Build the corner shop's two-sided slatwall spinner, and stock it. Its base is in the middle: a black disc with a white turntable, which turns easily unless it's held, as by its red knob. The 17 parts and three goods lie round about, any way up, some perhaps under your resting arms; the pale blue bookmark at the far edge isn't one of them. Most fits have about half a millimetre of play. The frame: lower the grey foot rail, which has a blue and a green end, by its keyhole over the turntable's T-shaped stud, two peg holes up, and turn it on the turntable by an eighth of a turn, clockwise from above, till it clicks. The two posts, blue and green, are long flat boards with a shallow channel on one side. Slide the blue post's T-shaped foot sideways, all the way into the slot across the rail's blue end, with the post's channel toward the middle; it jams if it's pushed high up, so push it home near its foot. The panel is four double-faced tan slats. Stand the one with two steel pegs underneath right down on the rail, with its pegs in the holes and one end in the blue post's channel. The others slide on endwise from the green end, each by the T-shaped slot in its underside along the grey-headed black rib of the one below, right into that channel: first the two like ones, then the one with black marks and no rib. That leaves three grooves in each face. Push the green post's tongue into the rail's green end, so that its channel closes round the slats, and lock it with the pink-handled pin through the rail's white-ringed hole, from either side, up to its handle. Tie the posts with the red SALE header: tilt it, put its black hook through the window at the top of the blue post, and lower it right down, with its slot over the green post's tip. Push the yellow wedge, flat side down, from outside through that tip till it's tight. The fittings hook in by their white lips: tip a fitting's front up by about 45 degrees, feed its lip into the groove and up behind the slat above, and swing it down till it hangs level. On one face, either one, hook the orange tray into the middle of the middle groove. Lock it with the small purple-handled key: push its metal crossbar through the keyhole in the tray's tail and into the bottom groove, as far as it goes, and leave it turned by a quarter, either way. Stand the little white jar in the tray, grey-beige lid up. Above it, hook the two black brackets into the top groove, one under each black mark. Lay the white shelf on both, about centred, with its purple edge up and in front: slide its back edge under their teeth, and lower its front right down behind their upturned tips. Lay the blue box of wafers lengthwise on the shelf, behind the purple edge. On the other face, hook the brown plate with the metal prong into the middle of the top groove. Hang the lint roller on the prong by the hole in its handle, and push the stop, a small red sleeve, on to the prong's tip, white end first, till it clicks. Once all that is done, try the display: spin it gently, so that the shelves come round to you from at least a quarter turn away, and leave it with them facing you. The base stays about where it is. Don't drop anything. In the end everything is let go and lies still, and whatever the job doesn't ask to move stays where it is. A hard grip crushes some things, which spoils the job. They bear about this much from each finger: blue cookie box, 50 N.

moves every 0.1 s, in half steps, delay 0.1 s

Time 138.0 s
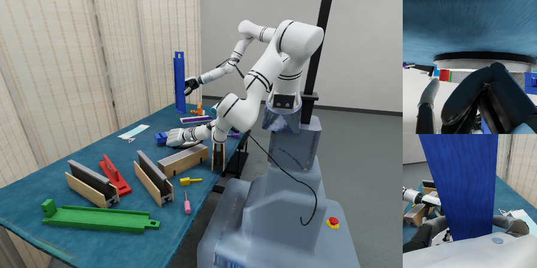C524 R468564543452529417415509552060e562488560 L475611485523543587403505524095e521543388

R507514520500496500490
R504510515502496501490
R503508512
R502506510500498500490
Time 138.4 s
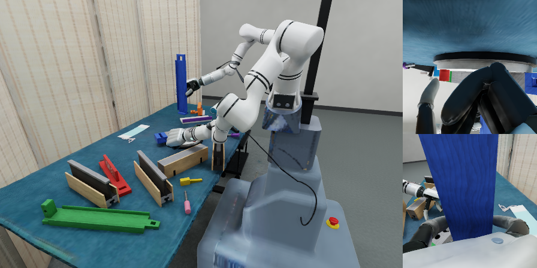C524 R470567547454530416414508550060e565491563 L475611485523543587403505524095e521543388

R502506510
R502506510500496500490
R502506510e511516509
R499504506
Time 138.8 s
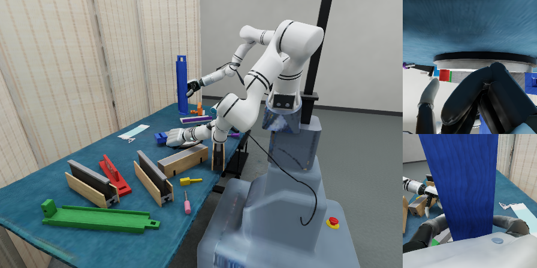C524 R470569550456530415413509549060e566493564 L475611485523543587403505524095e521543388

hold
R499498497
R499498497
R499498497
R499498497
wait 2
L509488489497502501500
L517476477497504503500
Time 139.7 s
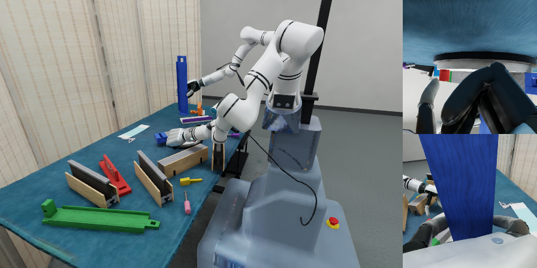C524 R470569550456530415413508548060e567494565 L475610485524543587403505524095e520542387

L514464482490512509500
L510460498483522514500
L506460516484526517500
L505472518481526518500
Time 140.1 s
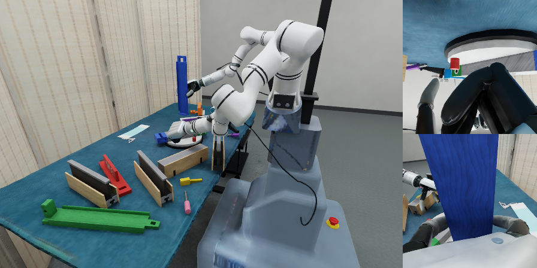C524 R470569550456530415413508548060e567494565 L478603484530553580406500535095e516535384

L507478520479526517500
L505480519479526517500
L502486520481528518500
L499488522482528516500
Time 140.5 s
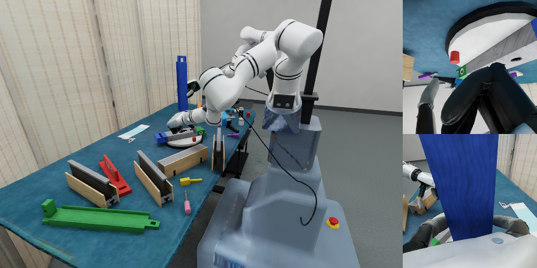C524 R470569550456530415413508548060e567494565 L479598488536568564415494553095e507525388

L498492519479526517500
L498492521479526517500
L499494522479526517500
L498496521481526520500
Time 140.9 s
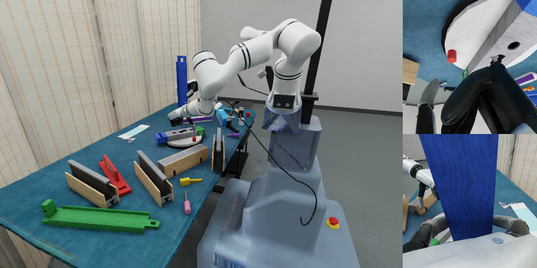C524 R470569550456530415413508548060e567494565 L479596493538580547429493570095e502516395

L497498523481526518496
L497500523479526517500
L497498523479528517500
L498500521479528517500
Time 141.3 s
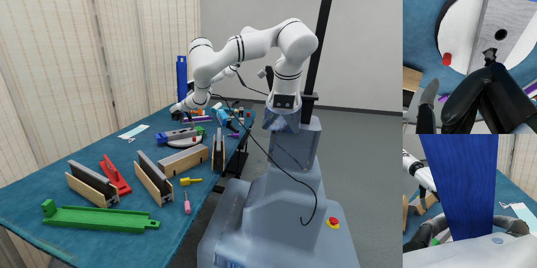C524 R470569550456530415413508548060e567494565 L479595498533590527445495583095e499508405

L496502520481526520500
L498502521481526518500
L499504522479526517500
L499506522479526519500
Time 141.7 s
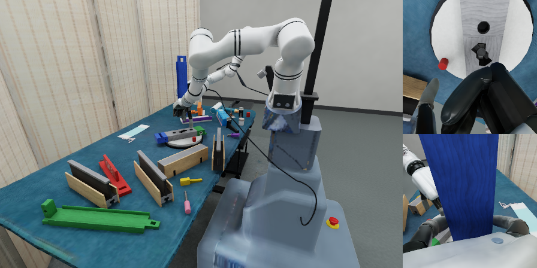C524 R470569550456530415413508548060e567494565 L479595503525597508462502593095e499502415

L501508522481528518500
L502510520479528517500
L502512520479526517500e516488555
L505512524481526518500
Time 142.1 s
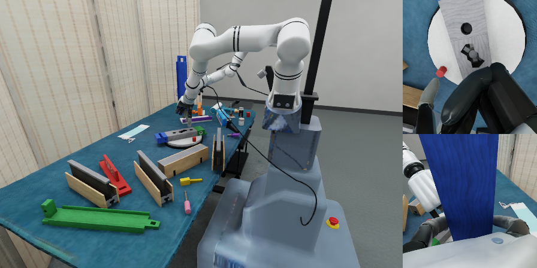C524 R470569550456530415413508548061e567494565 L479597508511599491480511597095e501498426

L505516518479528519500
L507516518479528517500
L510520517479526517500
L514524517479526517500
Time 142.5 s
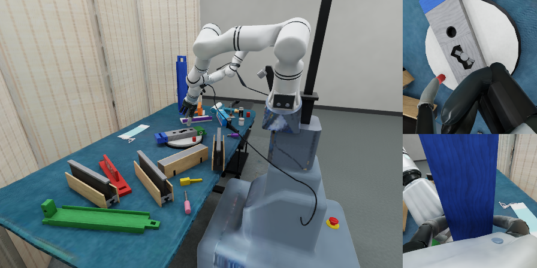C524 R470569550456530415413508548061e567494565 L480599512495597476497524597095e505497436

L529528504482526516500
L539530491486522513500
L530518485490512509500
L517506486
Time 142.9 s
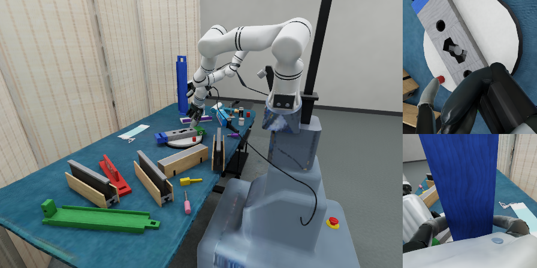C524 R470569550456530415413508548061e567494565 L487604513481592467510535593095e510497444

L509498484
L510498482
L511500479
L515500476
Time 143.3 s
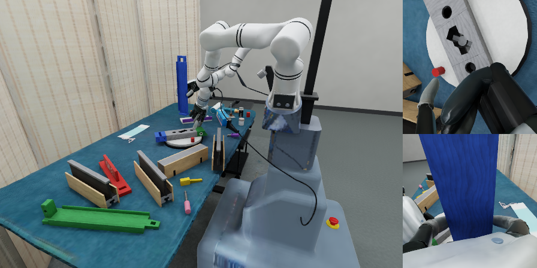C524 R470569550456530415413508548061e567494565 L490605509479592466511536593095e512493447

L517500466
L518498458
L513498454
L510498452
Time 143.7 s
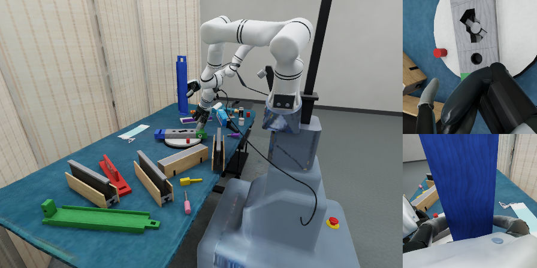C524 R470569550456530415413508548061e567494565 L494605502479592466511536593095e513489447

L504500450
L499500447
L492500447
L489500450
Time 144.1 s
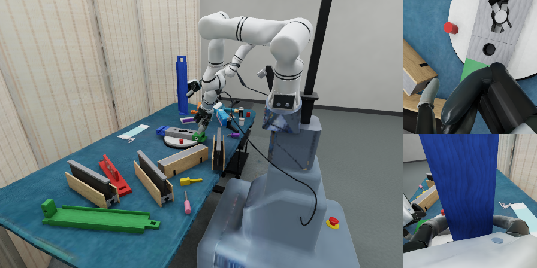C524 R470569550456530415413508548061e567494565 L496605493479592466511536593095e511486444

L484500452
L480500455
L478500460
L477500462
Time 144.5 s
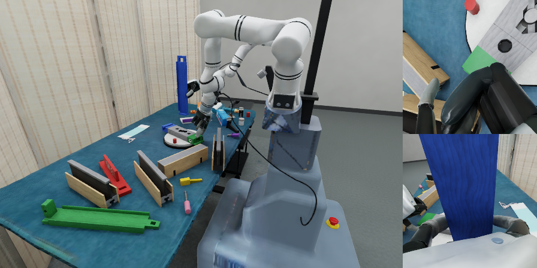C524 R470569550456530415413508548061e567494565 L493605484479592466511536593095e507486437

L476500466
L474500469
L482500481
L482500486
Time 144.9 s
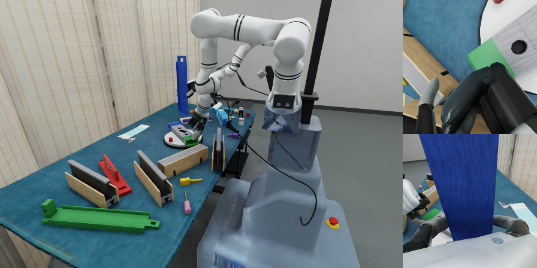C524 R470569550456530415413508548061e567494565 L490605478479592466511536593095e504486431

L482500486
L482500486
L485500489
L485500489
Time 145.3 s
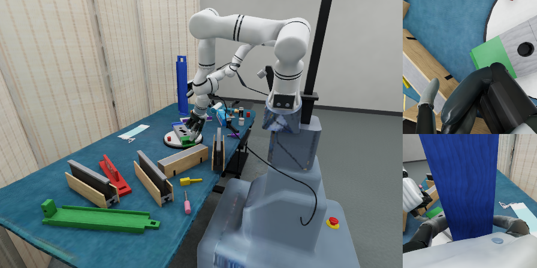C524 R470569550456530415413508548061e567494565 L487605475479592466511536593095e502486427

L481500488
L481498488
L483498488
L488500493
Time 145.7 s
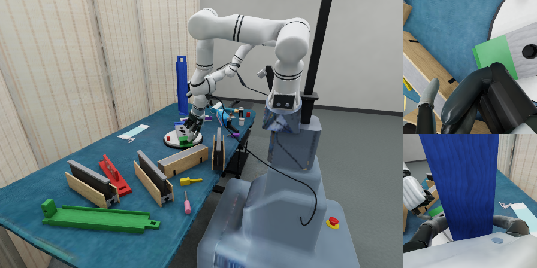C524 R470569550456530415413508548061e567494565 L485605474479592466511536593095e501486424

L491500496
L494500498
L494500498
L496500498
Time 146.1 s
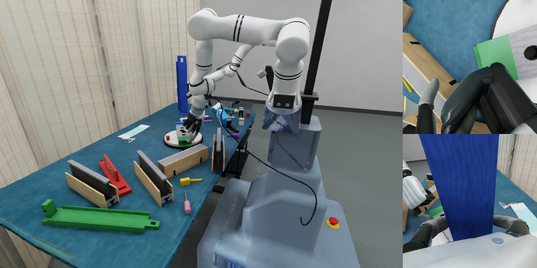C524 R470569550456530415413508548061e567494565 L484605473479592466511536593095e501487423

L496500498
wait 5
L509500508504504502500
L521500518507508505500
L518504514509520508500
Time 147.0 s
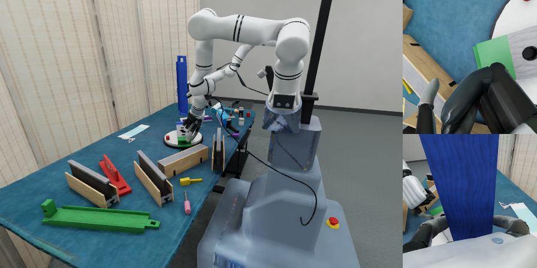C524 R470569550456530415413508548061e567494565 L484604474477592468511535593095e501487423

L507506505512530514500
L494508498514530517500
L496508500515530515500
L489508491512528514500
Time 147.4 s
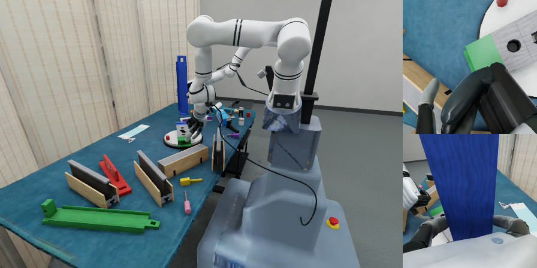C524 R470569550456530415413508548061e567494565 L484605475462591483526528592095e499492418

L478506484510526513500
L478504484506514507500
L485504489
L486502492
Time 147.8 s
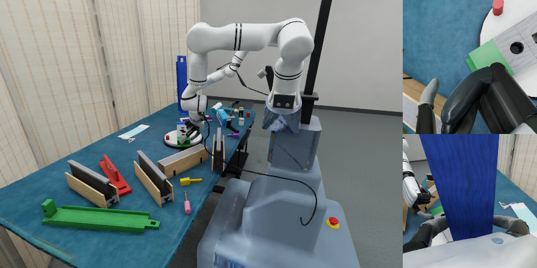C524 R470569550456530415413508548061e567494565 L480606473454588494537525590095e498496413

L484502491
L479502489
L472502488
L470502489
